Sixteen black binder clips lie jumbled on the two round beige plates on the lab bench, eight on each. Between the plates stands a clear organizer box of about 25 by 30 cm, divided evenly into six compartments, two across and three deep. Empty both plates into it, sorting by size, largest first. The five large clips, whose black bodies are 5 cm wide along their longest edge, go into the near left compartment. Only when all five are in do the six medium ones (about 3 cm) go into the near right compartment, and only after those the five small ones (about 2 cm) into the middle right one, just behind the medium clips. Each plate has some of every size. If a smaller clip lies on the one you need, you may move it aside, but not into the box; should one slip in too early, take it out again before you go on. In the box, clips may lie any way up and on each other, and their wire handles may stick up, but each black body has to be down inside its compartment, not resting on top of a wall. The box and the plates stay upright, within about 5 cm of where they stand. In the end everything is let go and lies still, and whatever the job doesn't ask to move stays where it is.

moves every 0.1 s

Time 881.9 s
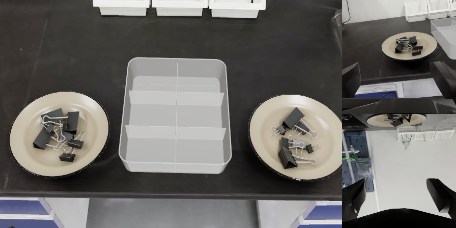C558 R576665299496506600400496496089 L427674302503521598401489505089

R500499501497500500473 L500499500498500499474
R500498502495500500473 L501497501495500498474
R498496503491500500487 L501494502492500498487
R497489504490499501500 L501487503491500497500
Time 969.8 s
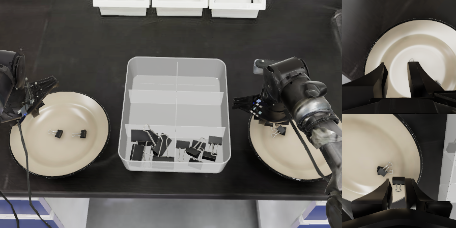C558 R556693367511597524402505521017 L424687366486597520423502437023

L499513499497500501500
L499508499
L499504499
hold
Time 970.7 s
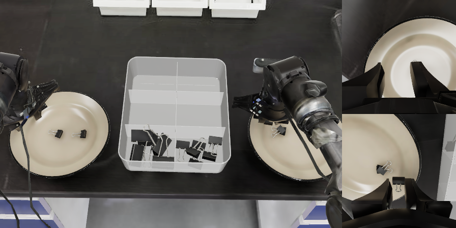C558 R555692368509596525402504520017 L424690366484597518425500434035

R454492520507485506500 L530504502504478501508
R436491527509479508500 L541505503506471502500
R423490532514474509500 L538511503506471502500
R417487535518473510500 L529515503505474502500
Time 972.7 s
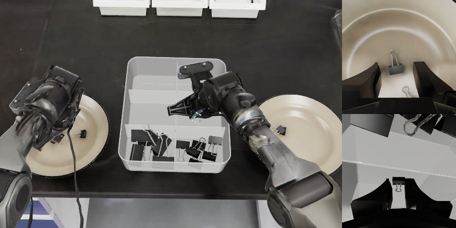C558 R517710386483590539403492476017 L436706369474595515455502411039

R498494502
R499497501
hold
hold
hold
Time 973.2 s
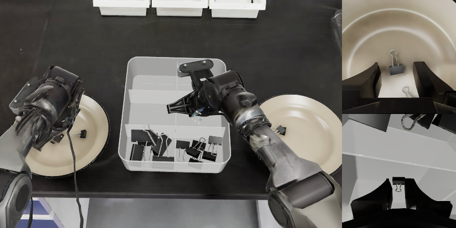C558 R516709386482590541403491476017 L436706369474595515455502411039

R500501500499500500514 L500500499499499500495
R500501500500500500511 L500502499499499500495
R500500500500500500505 L500502499499500500493
L500501500500500500493
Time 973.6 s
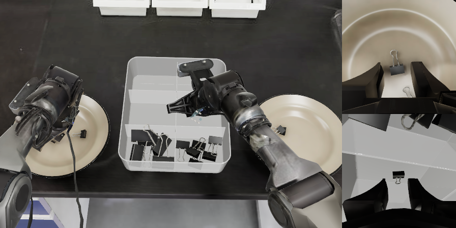C558 R516709386482590541403491476028 L436706369474595514455501411031

L501501500500500500493
L501501500500500500493
R501489499 L501501500500500500493
R501477499 L500501500500500500493
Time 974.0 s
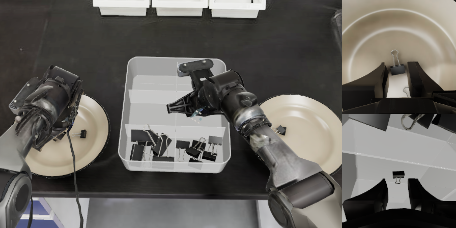C558 R516708386482590540403491476028 L436706369474595514455501411021

R505455497501502501500 L501493500500500500493
R510438496502505503500 L501486500500500500493
R536448489496520504500 L508472502501508500493
R563465484489534504500 L516460505503515500495
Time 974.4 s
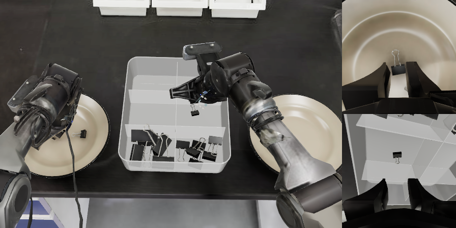C558 R518693385481589542403489480028 L436704368473595514454500411018

R585489480485546503500 L530453508504528501495
R595505477484551501500 L543453510504538502507
R596511475487553501500 L547458510504540503500
R595511474490554500500 L544462510504538503500
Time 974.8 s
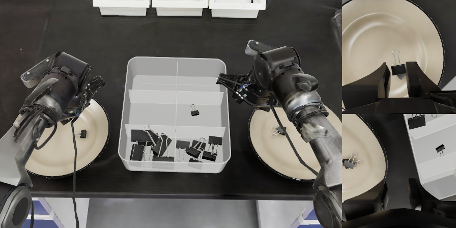C558 R548689376500595533410486541028 L447690371479594526423501436018

R588510475493551499500 L536468509504531503500
R583509478496547498500 L530473508505525502500
R568509482497538497500 L520481506504515501500
R556509485498530496500 L514486506504508499500
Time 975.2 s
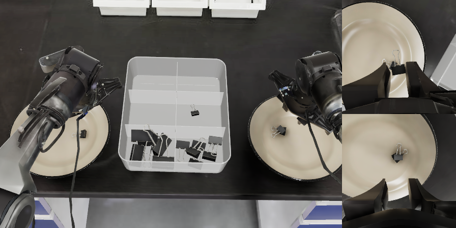C558 R571689369515595526441487580028 L453684371482593531410498456018

R535509489498518496500 L510489506504504498500
R521509493497509496500 L508490505504503498500
R512509495497503496500 L508490505504502498500
R510509495496502496500 L508491505504502498500
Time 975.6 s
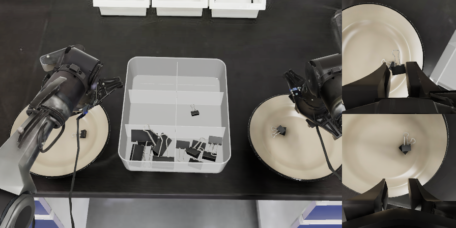C558 R576689367518595525450487585028 L453683371483593532410498457018

R510509495496502496500 L508492505503502498500
R510509495496501496500 L506494505503501498500
R509509495496501497500 L504496504
R507509495496501498500 L501499502
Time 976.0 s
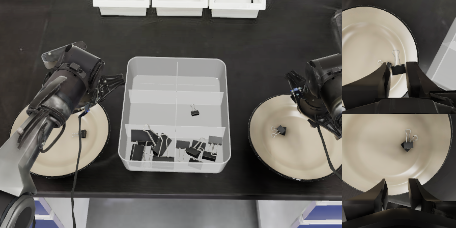C558 R577689367520595524450488586028 L455682372485593534409500458018

R505508496497501499500
R502506497
R501503498
hold
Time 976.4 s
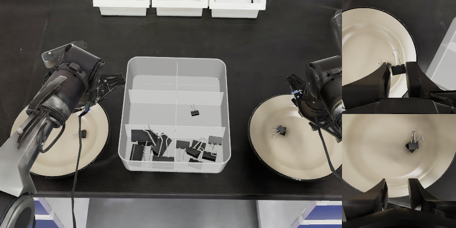C558 R578691366521595522450491586028 L455681372485592535409501459018

hold
hold
R489501500501500496511 L512501502500504499500
R478503499502500493511 L523501504500508498500
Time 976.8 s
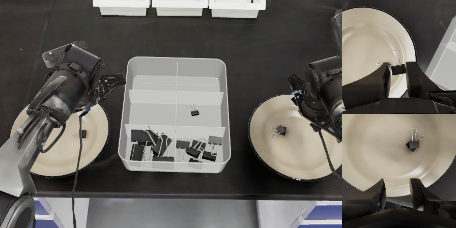C558 R578691366523595522451491587036 L457681372486593535408502460018

R463506499503500489505 L548501509501516496500
R452508498504499486500 L566503513501522495500
R462512499503499487500 L581504515503526495500
R475513502503500490500 L587504515505528494500
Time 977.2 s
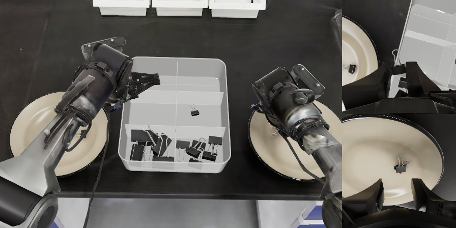C558 R564696366535590525449496586038 L478682376501592539402508483018

R491513505501500493500 L588502514508528493500
R501513507500501495500 L589500515511529492500
R505511507500500497500 L589499518516528491500
R506510507 L589499519520528490500
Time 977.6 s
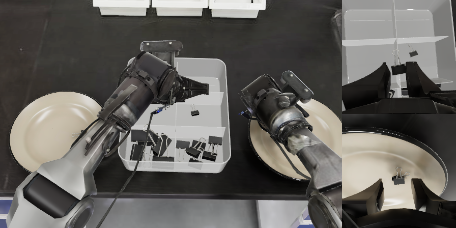C558 R564702367539589523449500586038 L506685380521587545402515516018

R506508507 L571517516517521491500
R507507507 L554533514513516493500
R507506505500500498500 L531541510504508497500
R507506504 L516542507498504501500
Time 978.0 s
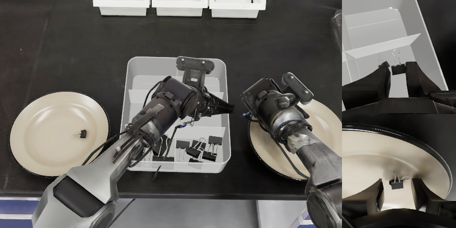C558 R565705368539589524449499586038 L522701382531583547407516533018

R505503503 L508530505496501501500
R503499504 L506516503497501500500
R502498503 L506500503
R502498503 L505492502501501497500
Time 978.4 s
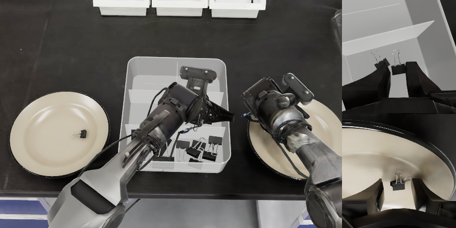C558 R566706369539589523449499586038 L522709382529585543407515533018

R502498502 L504493502501500497500
R503498502 L504493502501500497500
R502499502 L503492502502500497500
R502499501 L503492502502500497500
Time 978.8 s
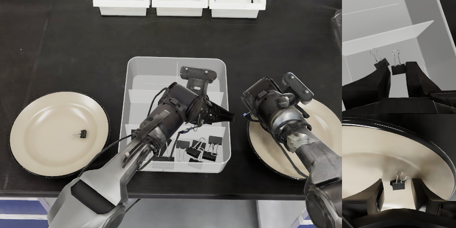C558 R566706369540589524449500586038 L522709382529585543407515533018

L503493502
L503493502
L502493502
L501494502
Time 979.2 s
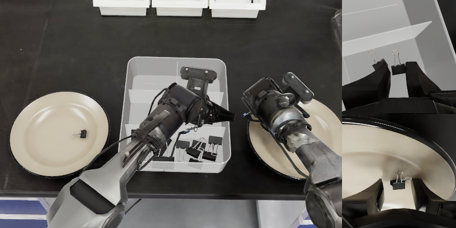C558 R566706369540588524449500586038 L523709382530585544407516533018

L501494502
L500495501
L500496501
L500497501
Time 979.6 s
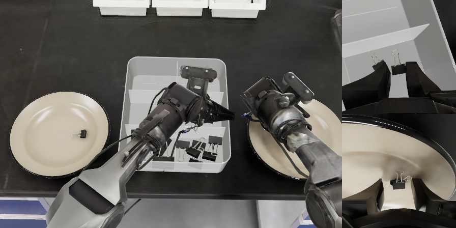C558 R567706369540588524449500586038 L523708382531584544407516533018

hold
hold
R499499500500500500495 L500499500500500500514
R500499500500500500495 L500499500500500500510
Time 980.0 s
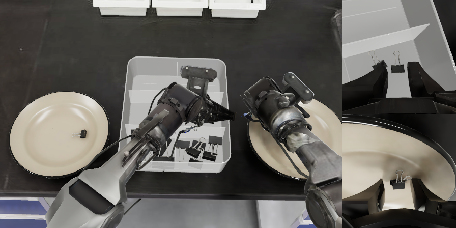C558 R567706369540588524449500586035 L523708382531584544407516533026

R500499500500500500493
R500500500500500500493
R500500500500500500493
R500500500500500500493
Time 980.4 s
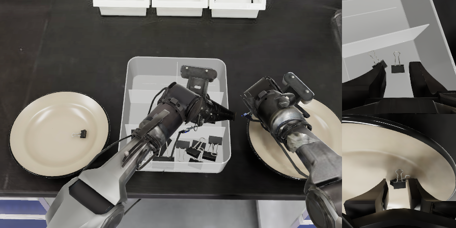C558 R567706369540588524449500586025 L523708383531584544407516533029

R500500500500500500493 L500488500502500498500
R499500500500500500493 L500477500504500497500
R499491499500499500493 L499454500507500495500
R499482499500499500493 L498438500507499494500
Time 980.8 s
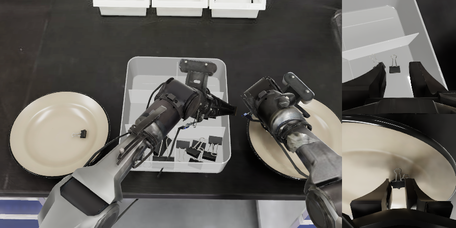C558 R567706369541588524449500586017 L524698382534581548408518534029

R492472502498487498493 L477440496500490492500
R485465506496476497495 L456448491491482491500
R477468508494466495495 L431474487479470491500
R473475508493461494507 L416496485470464493500
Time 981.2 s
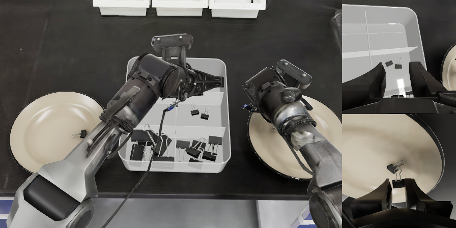C558 R564697371538588528429508571017 L510678381532581549405530512029

R474482507494465494500 L410511483468460492500
R477485507496471495500 L409517480470459492500
R483488506499482498500 L410516479475457491500
R488490504501491500500 L411515479478457490500
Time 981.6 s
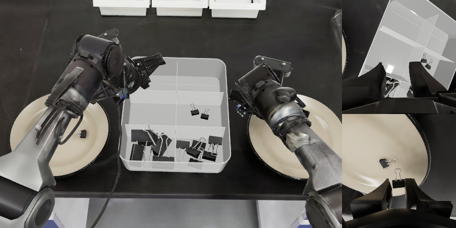C558 R559695373534588532413517546017 L480677378520591537416536459029

R491492503502496502500 L413521479480456491500
R492492503503498502500 L414528478479456492500
R492492503503498502500 L422537478480460494500
R492493502502498502500 L430543478480464495500
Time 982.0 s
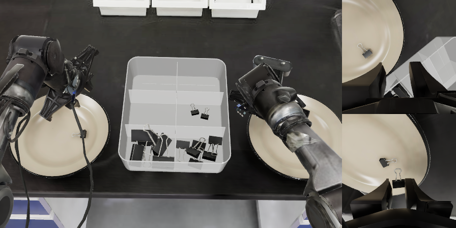C558 R559694373534588532413516546017 L452679375512594532449533421029

R494494502 L446542480482471496500
R495496502 L458538482485477497500
R497498501 L476531485488486498500
R498499501 L489526487490493499500
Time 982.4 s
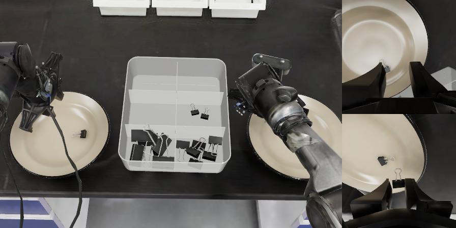C558 R558693373532588533412515545017 L439684373508596527470528409029

L496522490491497500500
L498521490492499500500
L499521490492499500500
L500521490492499500500
L500520491492499500500
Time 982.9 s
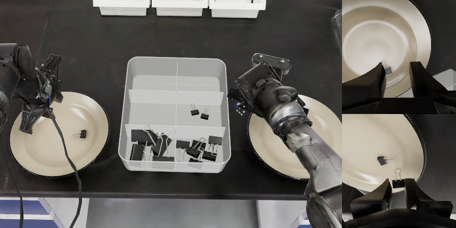C558 R558693373532588534412515545017 L439686373508597524471526408029

L500516492493500500500
L499509494496500500500
L500503496
L500500498
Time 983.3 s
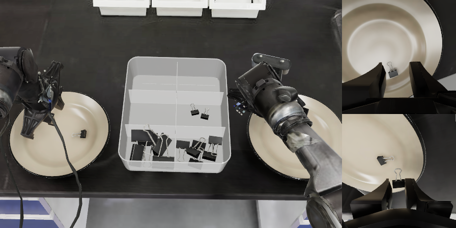C558 R558693373532588534412515545017 L439690371507598520471521407029

hold
hold
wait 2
R489498504501497502500 L505500498499495498511
R477496508501493503500 L511502496498489495511
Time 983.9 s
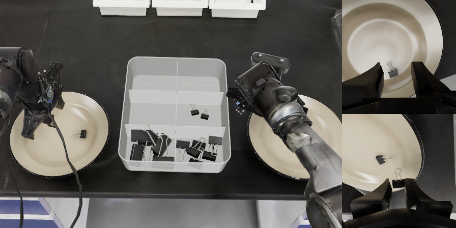C558 R556692374530588535411513544017 L439690370508598519474521406036

R454492516503485505500 L520505494495480492506
R437491521504479507500 L528506492493475489500
R425490523507475507500 L530512493492476490500
R420488525509473508500 L528520493490479492500
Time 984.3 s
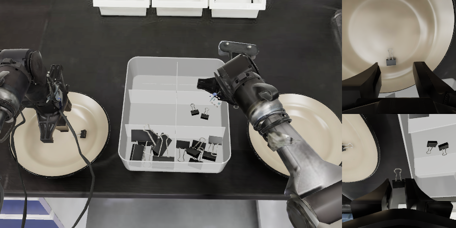C558 R536688382515587546403504523017 L445692369511598516500516401039

R433502522507477506500 L521526495491486494500
R446514519504482505500 L516527497492491496500
R469527512501490503500 L512524500494495498500
R486533507500496502500 L509522501495498499500
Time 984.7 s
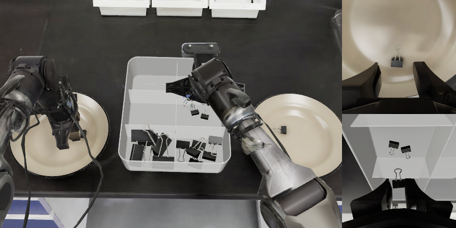C558 R520695387502587550400501504017 L449700367512599509511508401039

R494533505 L508517502497499499500
R494532505502499502500 L507513503
R495529505503500502500 L507508503
R496525505503500502500 L506504502
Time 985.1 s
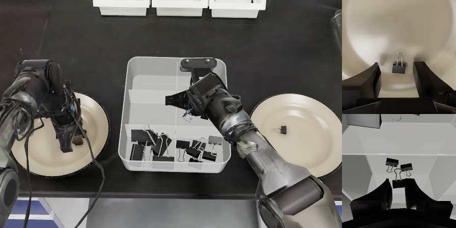C558 R520707388502587549400501503017 L449704367512599506511505401039

R496513505503500503500 L506502502
R496503504502500503500 L505502502
R497497503502500502500 L505502502
R497496503 L505502502
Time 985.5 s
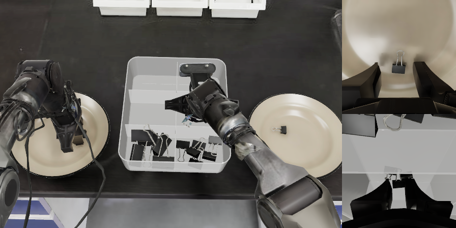C558 R520710388502587550400501503017 L450704367512599506511505401039

R497496503502500502500 L505501501
R497496503502500502500 L504500501
R497496503 L502499501
R498497502
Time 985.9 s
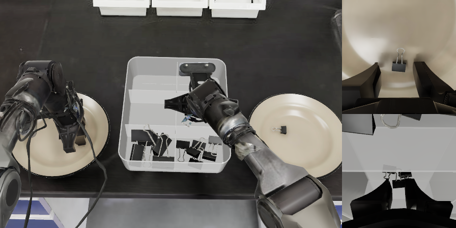C558 R519710388501586551400500503017 L451704367513599506511505401039

R499497501
R499498501
hold
hold
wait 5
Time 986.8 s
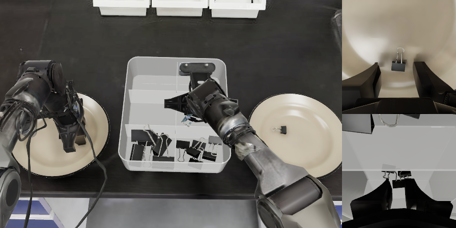C558 R519709388501586551400499503017 L451704368513599507511505401039

R500499500500500501514 L500502500500500500495
R500499500500500501511 L500504500500500500495
L500504500500500500493
L500503500500500500493
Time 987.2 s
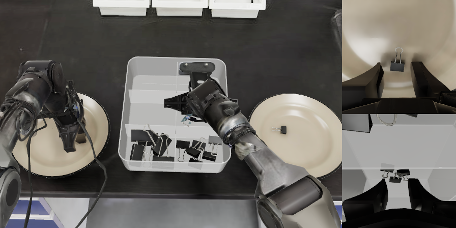C558 R519709389500586551400499503029 L451704368513599507512506401031

L500503499499500500493
L500503499499500500493
R501488500 L500502499499500500493
R502475499 L500501499500500500493
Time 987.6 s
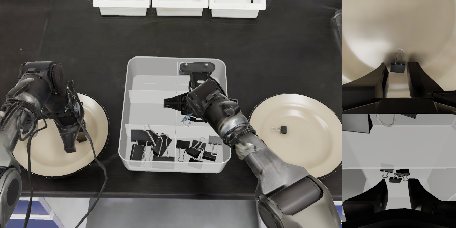C558 R518708388500586551400498503029 L451705368513599507512505401021

R507454497499503501500 L500493499500500500493
R513438496499505502500 L500487499500500500493
R539449488494520511500 L500477499503500499493
R564469481489532519500 L500467500506500499495
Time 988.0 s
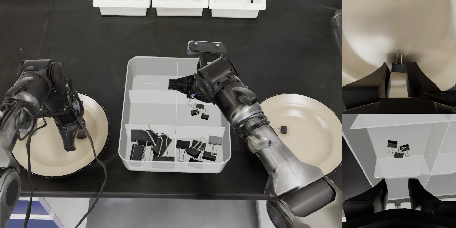C558 R524690386499587549401491514029 L451702369513599509512508401017

R583492477485544525500 L500464499508500499495
R589506476484549526500 L499467497507499499507
R587511475484552525500 L499480497504500499500
R583512474484552524500 L499490498
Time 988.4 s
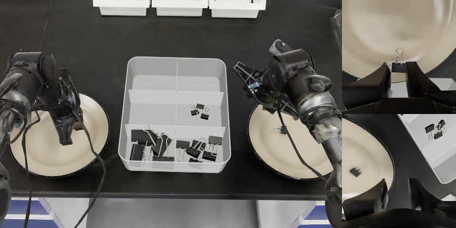C558 R554688377499593537430473566029 L451693368515598516512514402017

R576512475484549521500 L498497499
R571513475484546519500 L498499499
R556514477485537515500 L498499498
R543514478486529512500 L498498498
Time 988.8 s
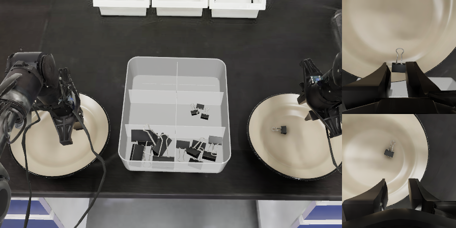C558 R577688371497596528477472593029 L452692368515598515512514402017

R521513484489517508500 L498498499
R506513488492508505500 L499498499
R497513490493502503500
R495512491494500503500
